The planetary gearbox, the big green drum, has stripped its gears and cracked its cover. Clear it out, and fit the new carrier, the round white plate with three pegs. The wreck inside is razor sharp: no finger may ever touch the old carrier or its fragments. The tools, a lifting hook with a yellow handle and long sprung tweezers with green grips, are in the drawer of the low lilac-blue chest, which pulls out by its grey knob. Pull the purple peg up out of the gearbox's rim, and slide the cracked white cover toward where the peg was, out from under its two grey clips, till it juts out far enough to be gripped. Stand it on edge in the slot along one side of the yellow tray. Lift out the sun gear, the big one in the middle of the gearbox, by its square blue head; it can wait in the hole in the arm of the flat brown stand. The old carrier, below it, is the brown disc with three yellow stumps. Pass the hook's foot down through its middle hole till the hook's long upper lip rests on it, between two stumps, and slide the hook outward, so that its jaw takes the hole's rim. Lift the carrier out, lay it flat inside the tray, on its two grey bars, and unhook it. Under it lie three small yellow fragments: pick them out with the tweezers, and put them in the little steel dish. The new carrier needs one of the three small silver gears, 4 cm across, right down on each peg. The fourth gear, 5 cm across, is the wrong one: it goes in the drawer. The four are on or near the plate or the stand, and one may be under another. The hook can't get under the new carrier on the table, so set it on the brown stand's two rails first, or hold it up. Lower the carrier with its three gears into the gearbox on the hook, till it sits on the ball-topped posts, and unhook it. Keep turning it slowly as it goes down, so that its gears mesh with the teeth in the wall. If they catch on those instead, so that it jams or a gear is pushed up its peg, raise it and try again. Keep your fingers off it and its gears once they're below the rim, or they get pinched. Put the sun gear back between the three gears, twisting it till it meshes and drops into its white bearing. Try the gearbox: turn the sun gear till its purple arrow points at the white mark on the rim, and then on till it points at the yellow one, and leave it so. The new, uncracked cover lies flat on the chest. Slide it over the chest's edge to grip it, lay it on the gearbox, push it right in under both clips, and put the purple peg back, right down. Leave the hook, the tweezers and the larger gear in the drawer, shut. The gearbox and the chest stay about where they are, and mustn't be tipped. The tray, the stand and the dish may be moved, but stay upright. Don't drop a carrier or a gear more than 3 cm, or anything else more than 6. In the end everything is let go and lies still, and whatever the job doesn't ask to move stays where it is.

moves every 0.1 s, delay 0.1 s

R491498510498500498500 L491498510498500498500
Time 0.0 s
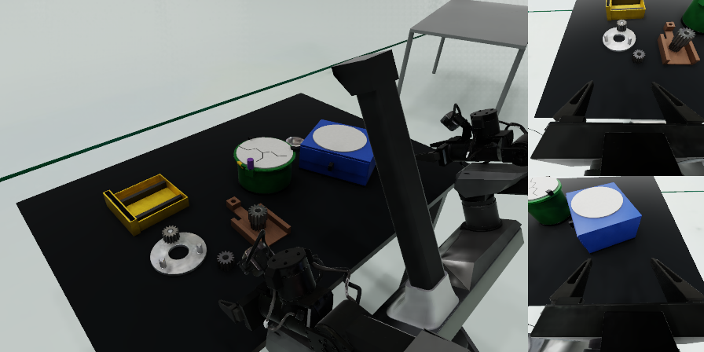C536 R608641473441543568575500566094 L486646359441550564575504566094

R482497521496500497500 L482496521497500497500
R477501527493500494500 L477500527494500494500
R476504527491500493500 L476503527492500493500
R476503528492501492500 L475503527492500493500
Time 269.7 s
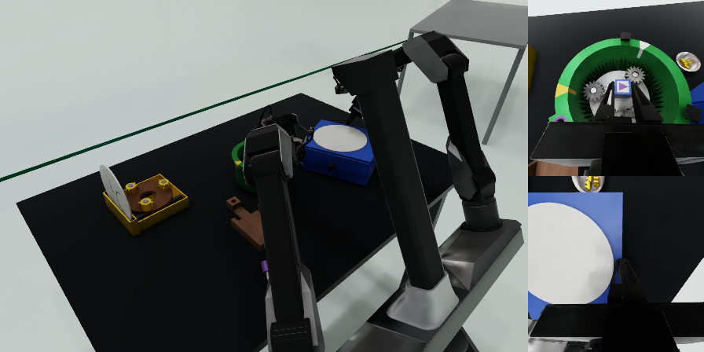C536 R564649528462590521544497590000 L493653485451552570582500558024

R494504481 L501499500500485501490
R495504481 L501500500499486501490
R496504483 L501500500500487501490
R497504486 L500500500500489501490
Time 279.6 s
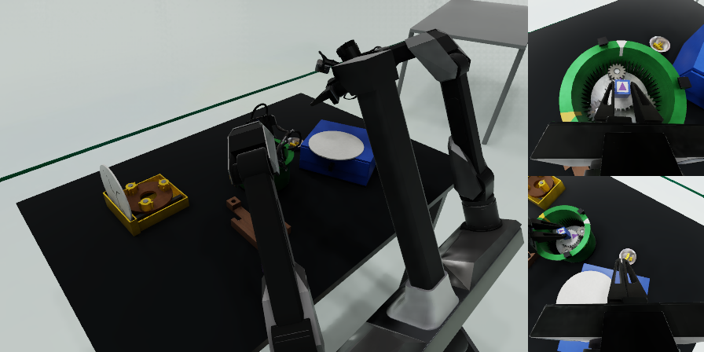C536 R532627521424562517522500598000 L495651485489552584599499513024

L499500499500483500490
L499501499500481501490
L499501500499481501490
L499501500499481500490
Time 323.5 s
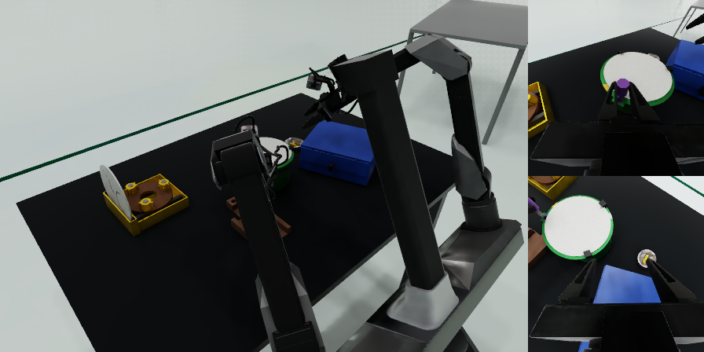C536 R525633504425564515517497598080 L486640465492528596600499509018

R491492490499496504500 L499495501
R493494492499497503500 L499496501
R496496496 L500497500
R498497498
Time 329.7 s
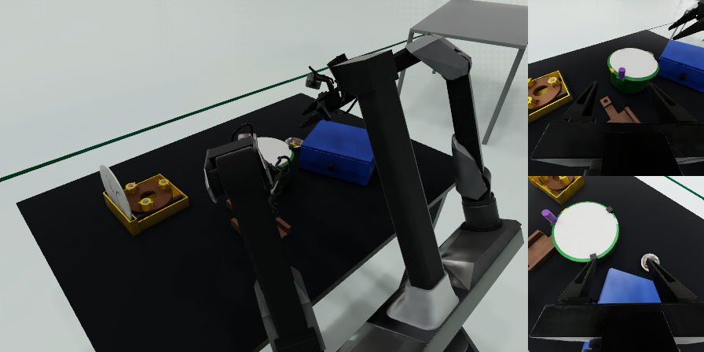C536 R523632502422562512514498599080 L486632442491526596600499509079

hold
hold
hold
hold
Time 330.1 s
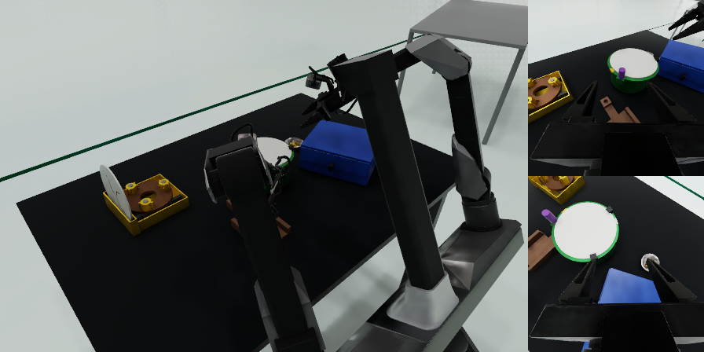C536 R523632502422562512514498599080 L486632442491526596600499509079

hold
hold
hold
hold
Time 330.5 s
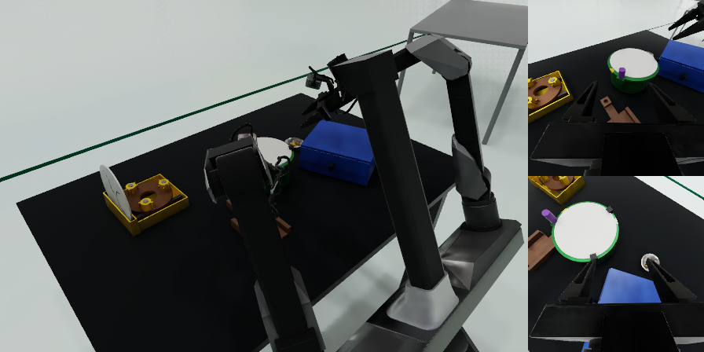C536 R523632502422562512514498599080 L486632442491526596600499509079

hold
hold
hold
hold
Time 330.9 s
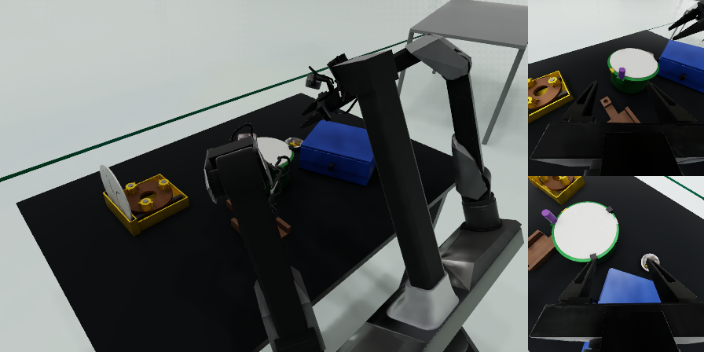C536 R523632502422562512514498599080 L486632442491526596600499509079

done
